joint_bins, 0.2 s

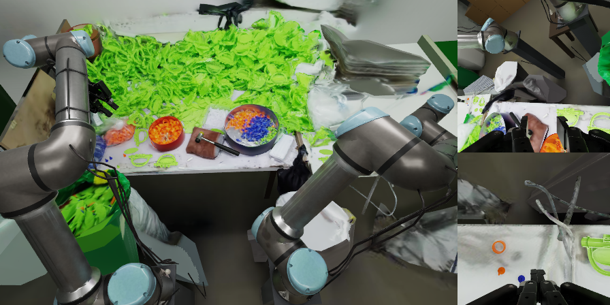R joints 30 -53 82 -120 -90 -59, 466 -788 62, 0 0 -100, 1 100 0, 3. L joints 103 -55 49 -48 -124 26, 571 364 331, -36 -65 -67, -12 74 -66, 40. Camera -99 -35 1037, 54 -2 -84, -7 -100 -2

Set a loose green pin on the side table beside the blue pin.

128 131 130 124 128 128 0 128 128 128 128 128 128 114
